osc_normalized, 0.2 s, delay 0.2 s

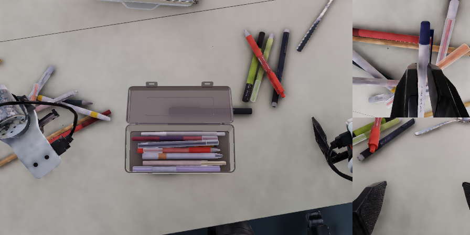R 275 -320 35, 89 13 -44, 22 -97 15, 82. L 317 203 40, 1 -1 -100, -46 89 -1, 11. Camera 142 -15 844, 20 -3 -98, -15 -99 0

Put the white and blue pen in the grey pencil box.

[0.000, 0.000, 0.000, 0.000, 0.000, 0.000, -1.00, -0.007, -0.005, 0.053, 0.003, 0.015, -0.002, 1.00]
